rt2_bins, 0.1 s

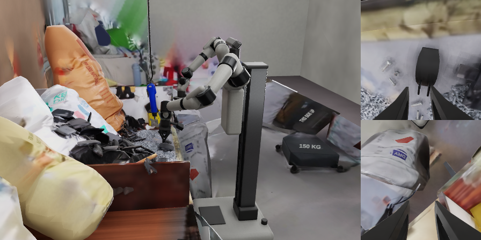R 249 -311 102, -1 0 -100, 78 62 -1, 29. L 394 17 33, 6 -21 -98, 12 97 -20, 25. Camera 515 1853 816, -11 -93 -34, -99 12 0

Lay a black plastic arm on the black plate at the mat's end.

0 128 128 128 128 128 128 169 131 128 132 128 129 137 183
